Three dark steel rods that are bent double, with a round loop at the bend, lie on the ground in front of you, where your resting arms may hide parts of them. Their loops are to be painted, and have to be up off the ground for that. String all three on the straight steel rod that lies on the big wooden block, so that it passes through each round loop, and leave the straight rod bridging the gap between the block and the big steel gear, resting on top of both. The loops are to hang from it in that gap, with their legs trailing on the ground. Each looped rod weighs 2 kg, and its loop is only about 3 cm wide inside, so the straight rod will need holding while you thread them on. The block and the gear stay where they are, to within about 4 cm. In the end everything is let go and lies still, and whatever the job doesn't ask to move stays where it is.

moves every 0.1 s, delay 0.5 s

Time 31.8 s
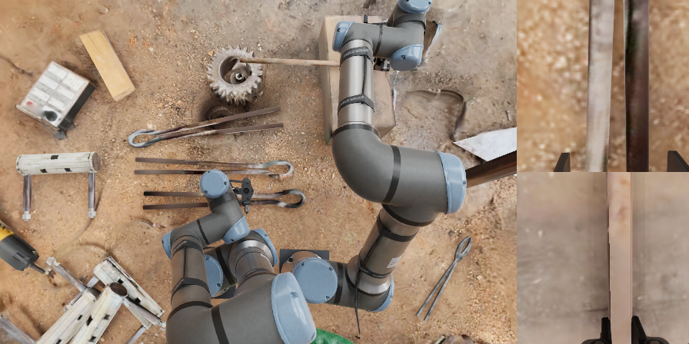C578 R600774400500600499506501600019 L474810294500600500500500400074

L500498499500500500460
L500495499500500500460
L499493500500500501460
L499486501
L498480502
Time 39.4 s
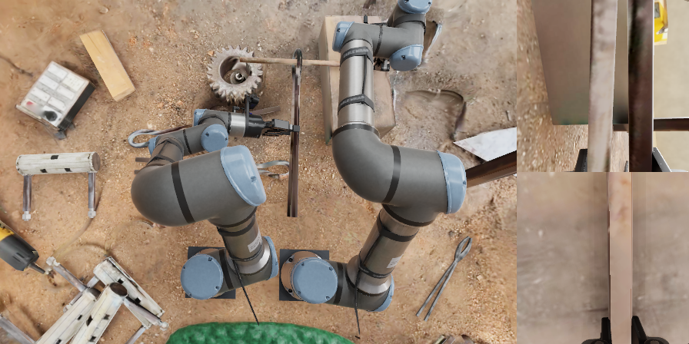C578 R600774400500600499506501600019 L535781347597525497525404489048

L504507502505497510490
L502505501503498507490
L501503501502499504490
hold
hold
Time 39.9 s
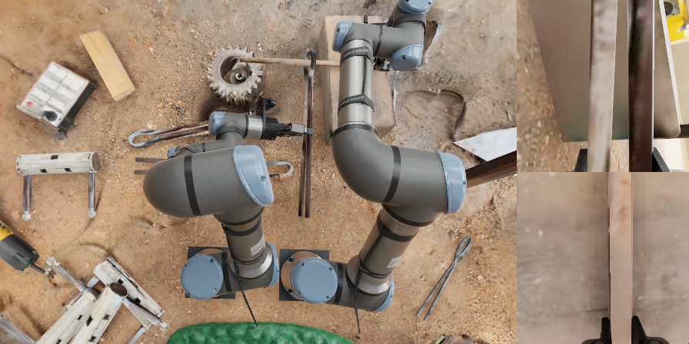C578 R600774400500600499506501600019 L546787347593536502536409480048

hold
hold
L500500500501500500533
L500500500500500500533
L500500500500500500533
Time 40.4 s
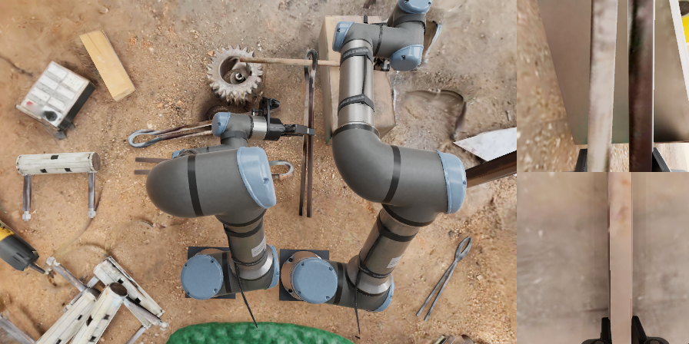C578 R600774400500600499506501600019 L547788347590542505542412478048

L500500500500500500533
L500500500500500500533
L500500500500500500516
hold
hold
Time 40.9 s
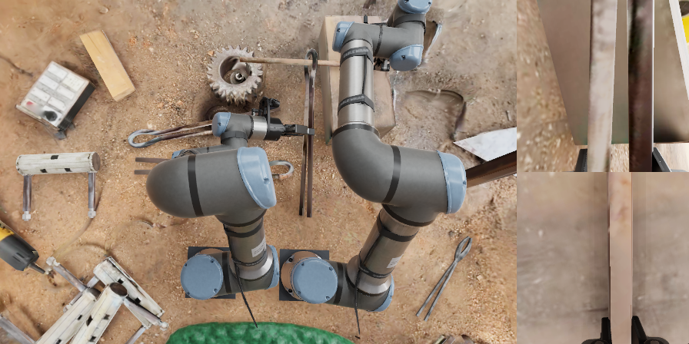C578 R600774400500600499506501600019 L547788347590543505543412478048

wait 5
L496498499
L493497499
L484493498
L475491498501500501500
L465491494504503505500
L456493492506506508500
L450499486511511515500
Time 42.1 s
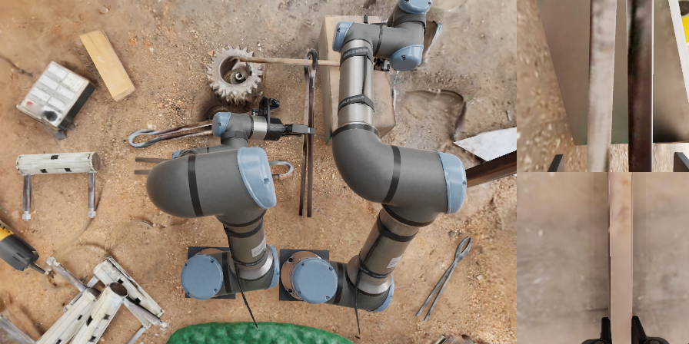C578 R600774400500600499506501600019 L547788347590543505542412478081

L445505483515516520500
L441510479519521524500
L439514476521525527500
L436516475522528529500
L434516474522530530500
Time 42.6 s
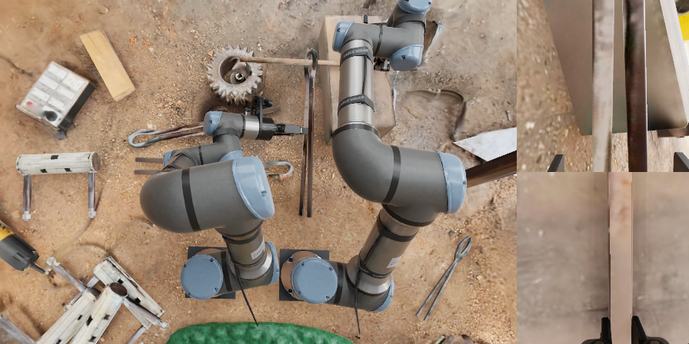C578 R600774400500600499506501600018 L539786346589545504545414474081

L431515474522532530500
L429514474521533530500
L428512474520534530500
L427511474518535529500
L427509475517535529500
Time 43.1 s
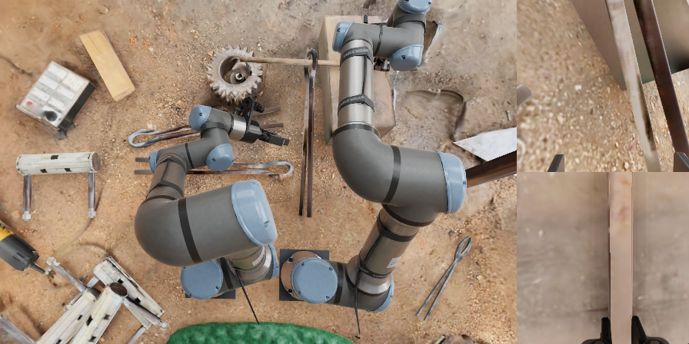C578 R600774400500600499506501600018 L521789340576565497555435448081

L426508476516536529500
L426506476515536529500
L426505477514536529500
L429505478512535528500
L432507479511533527500
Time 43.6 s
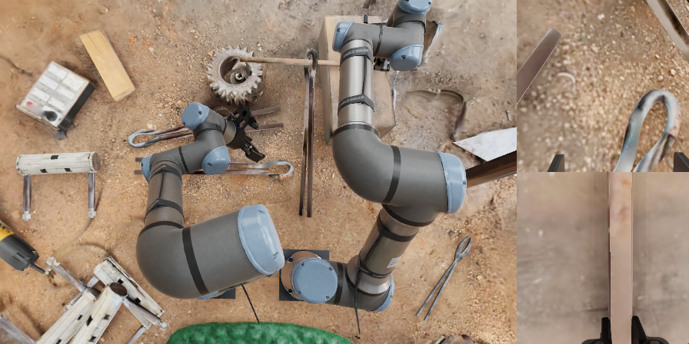C578 R600774400500600499506501600018 L501793333550586493547466418081

L444515483508527523500
L454522486506522519500
L469529490504515513500
L480534493502509508500
L489532496501505504500
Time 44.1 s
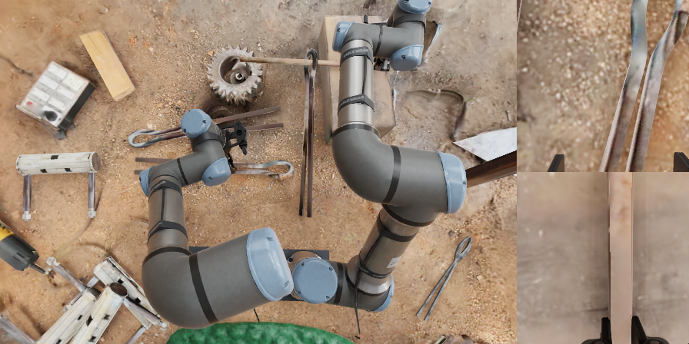C578 R600774400500600499506501600018 L479795327520598495519492402081

L494527497500503502500
L497519498
L499512498
L499507498
L499504499
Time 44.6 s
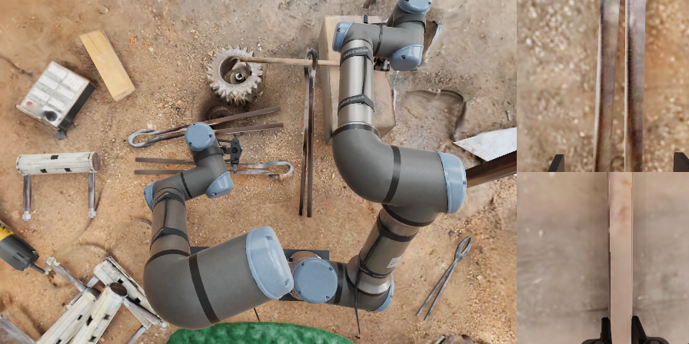C578 R600774400500600499506501600018 L466801323501600500498500400081

L499502499
L499502499
hold
hold
hold
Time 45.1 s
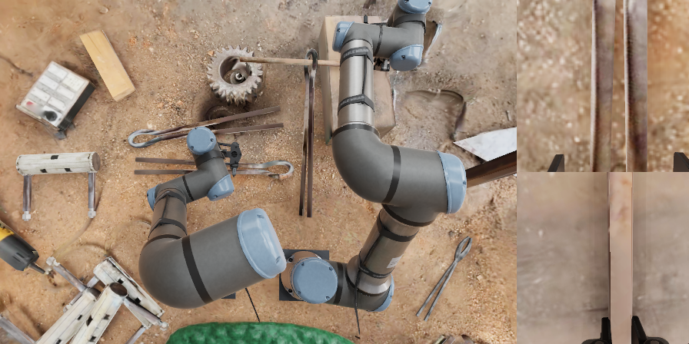C578 R600774400500600499506501600018 L465806323500600500496500400081

hold
hold
hold
hold
L500500500
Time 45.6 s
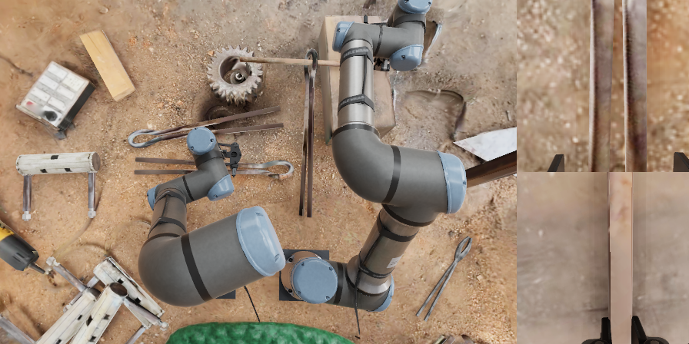C578 R600774400500600499506501600018 L465807323500600500496500400081

L500503499500500500493
L500505499500499500493
L500509499500499500493
L500512499
L500512499
L500512499
L500508500500500500460
L500504500500500500460
L500501500500500500460
hold
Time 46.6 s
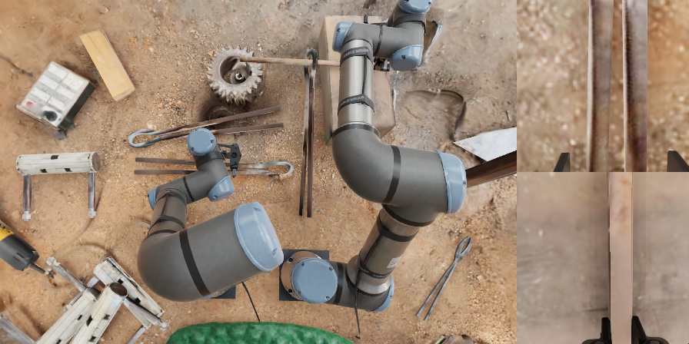C578 R600774400500600499506501600018 L465809323500600500497500400074

L500498500500500500460
L500498499500500500460
L500496499500500500460
L500493500500500500460
L499486501500500500460
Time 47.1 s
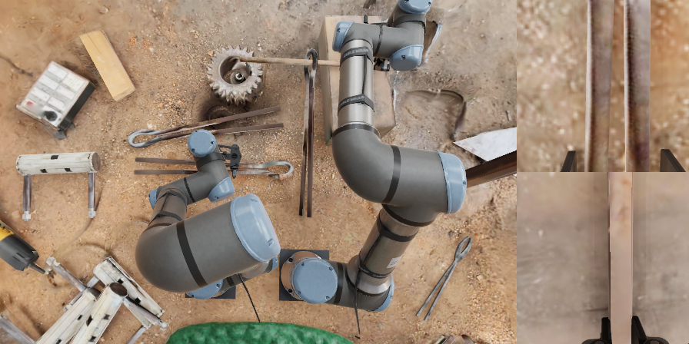C578 R600774400500600499506501600018 L465811322500600500497500400057

L498480502
L495472503498496500490
L493466502496493500490
L490463501492485500490
L487462501489480499490
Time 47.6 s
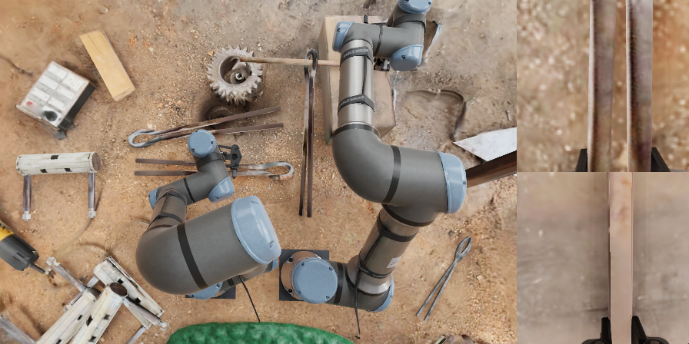C578 R600774400500600499506501600018 L465810322500600499497499400047

L486462500484473498490
L485462500481468496490
L487462500478464494490
L490461500476462492490
L495461501475462489490
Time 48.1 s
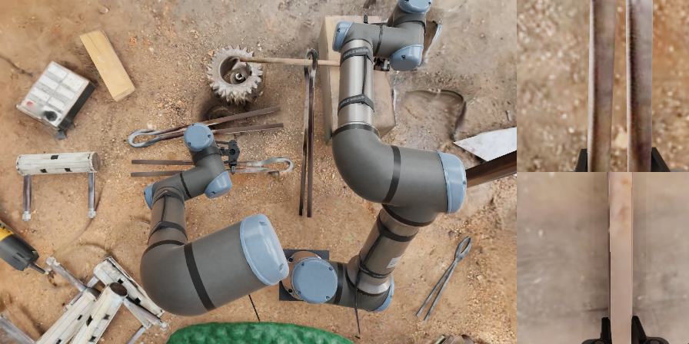C578 R600774400500600499506501600018 L464803322501600495502495400047

L498460502475462487490
L501459505475463484490
L503459507475463482490
L504461510476464479490
L505463513476464476490
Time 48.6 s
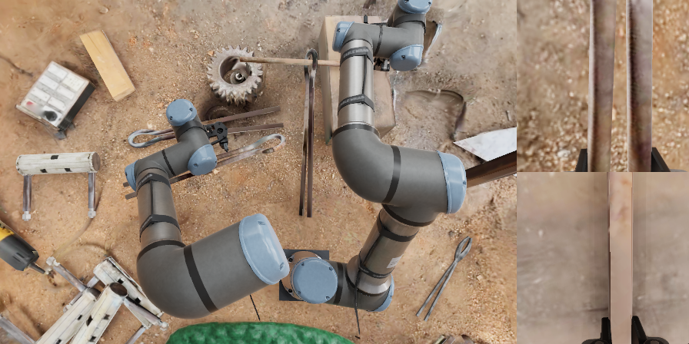C578 R600774400500600499506501600018 L460792321510597477534475409047

L506469518478466473490
L507473522479467471490
L509479528481468469490
L510484532482469467490
L512487539484470465490
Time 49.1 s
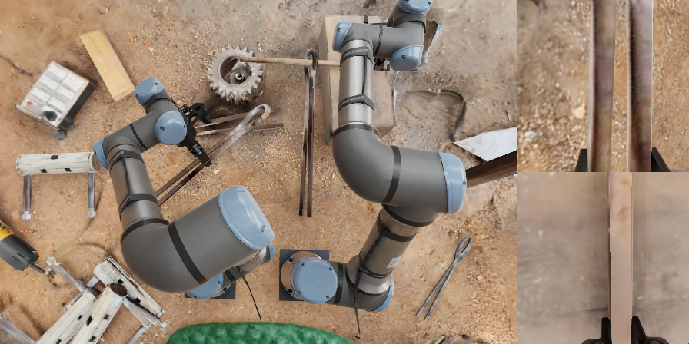C578 R600774400500600499506501600018 L460781322538584461557446438047

L514490544485470464490
L518492549488472463490
L520495553490473463490
L524498550492476467490
L526501545494479472490
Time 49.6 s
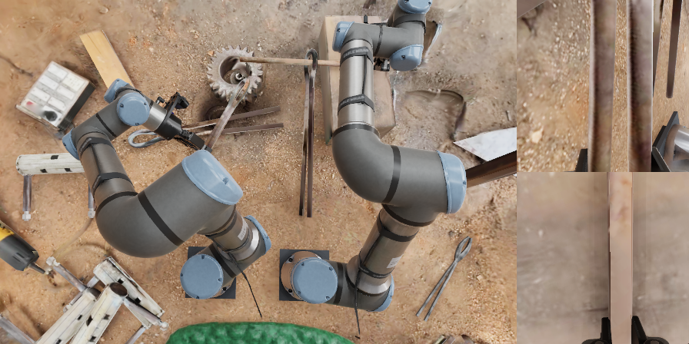C578 R600774400500600499506501600018 L463774329573559464552419472047

L526504535496484479490
L525506525497489485490
L521505516498493491490
L517505509499496495490
L512503504499498497490
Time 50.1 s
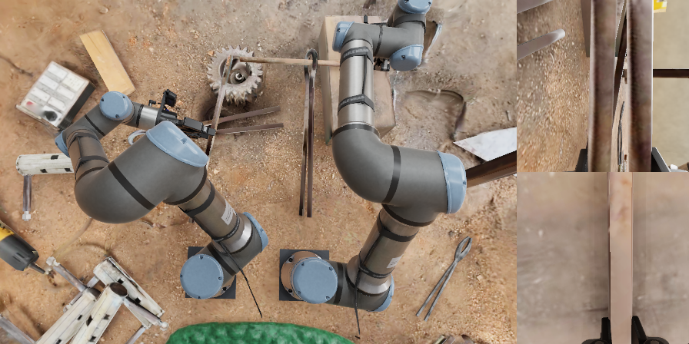C578 R600774400500600499506501600018 L469772342596523483522403494047

L508501502
L505500501
L503500500
L502499500
hold
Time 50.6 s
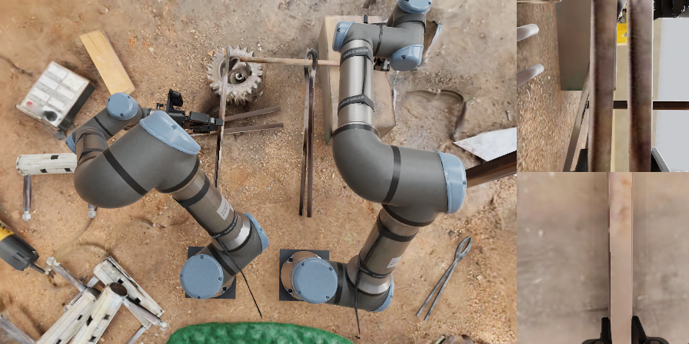C578 R600774400500600499506501600018 L476774350599508494508400499047

hold
hold
hold
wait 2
L501500500
L502500501
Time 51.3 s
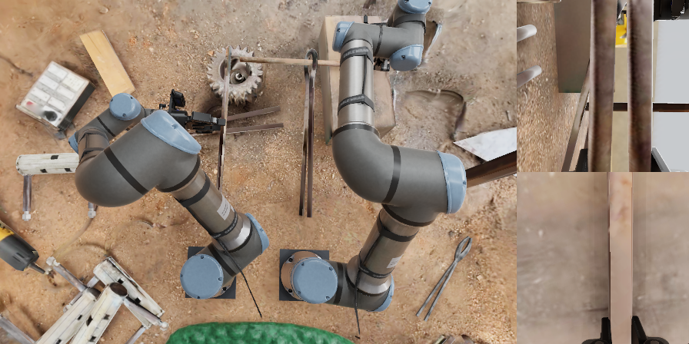C578 R600774400500600499506501600018 L477774350600507494507400500047

L506500501
L509500501
L514499501
L517499502
L521499501
L525499501
L530499500500501501490
L534499499501501502490
L541500498501500505490
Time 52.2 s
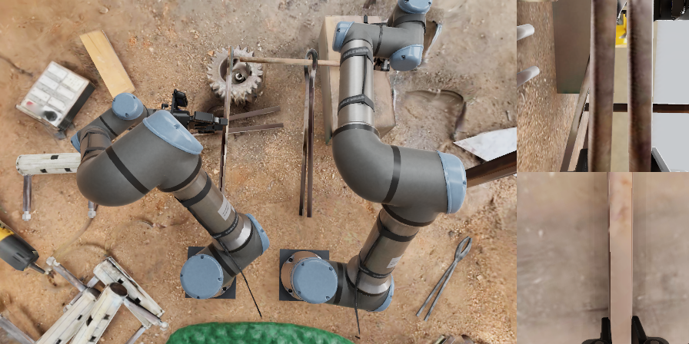C578 R600774400500600499506501600018 L480774350600506494506400500047

L546500498501500507490
L553501497501500509490
L557502497502500511490
L560505497503500511490
L560508498505500510490
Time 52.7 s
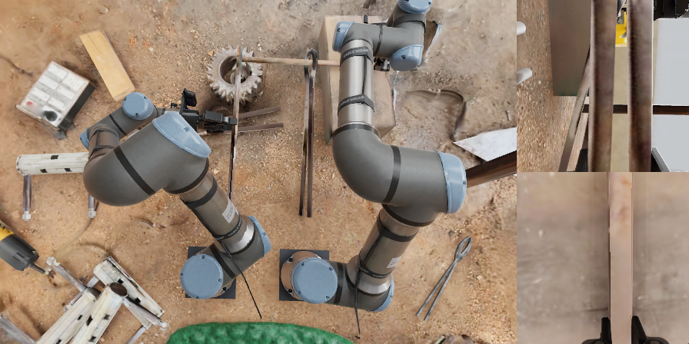C578 R600774400500600499506501600018 L488774350600507494507400500047

L560512498507499508490
L559516499509499507490
L558518499511499505490
L557520499512499505490
L555520500512499505490
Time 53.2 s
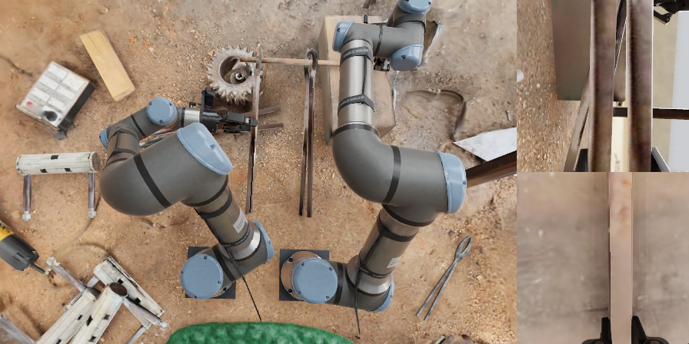C578 R600774400500600499506501600018 L504774349598516494516401499047

L553520501512499505490
L544519502511499508490
L537518503511498510490
L525516503509497512490
L516514503509497514490
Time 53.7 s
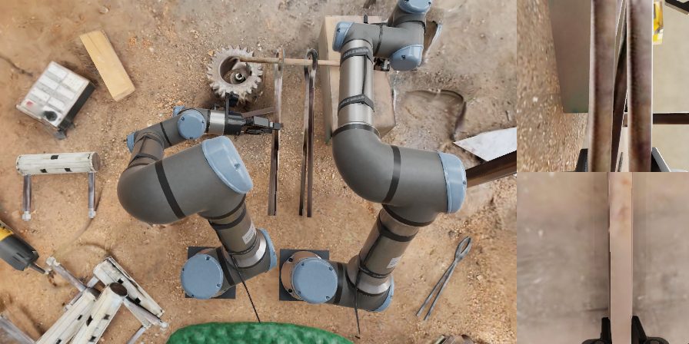C578 R600774400500600499506501600018 L521780348597524496523403490047

L509510503507497513490
L504507503505497511490
L501503503504498508490
L500501503503499505490
L500501502502499503490
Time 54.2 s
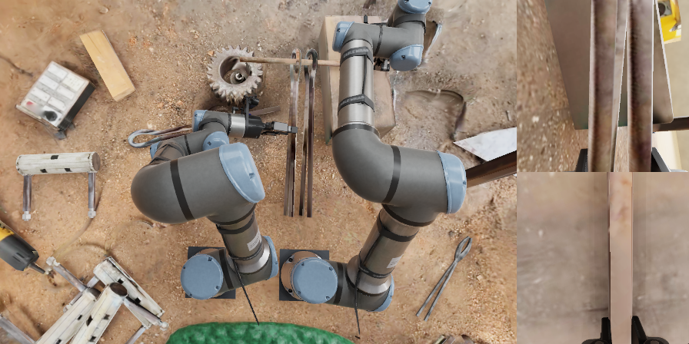C578 R600774400500600499506501600018 L534786348595532500532407480047

hold
hold
hold
hold
hold
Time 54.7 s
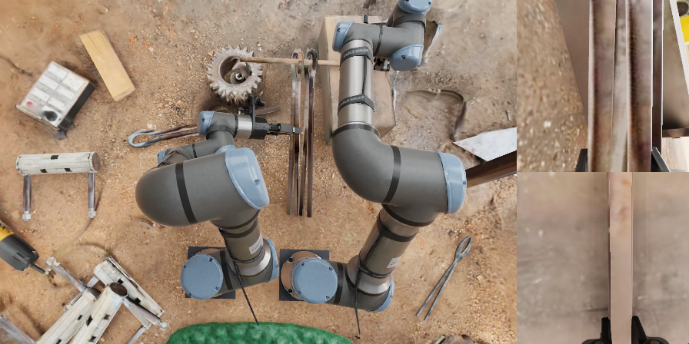C578 R600774400500600499506501600018 L536788348591542504541412477047

hold
L499501501500500500534
L499501501500501500534
L499501501500501500534
L499501501500500500534
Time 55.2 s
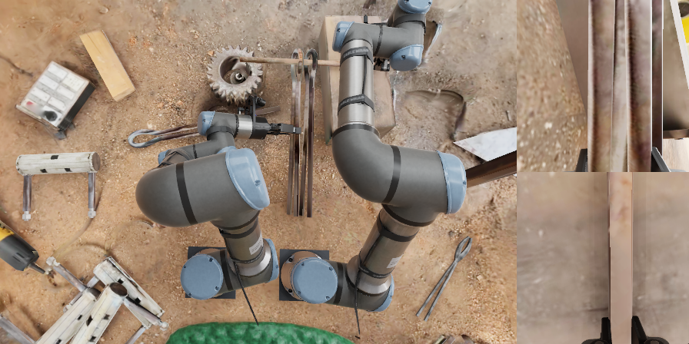C578 R600774400500600499506501600018 L536788348590542505542412476047

L499501501501500500534
L499501500501500500518
hold
hold
hold
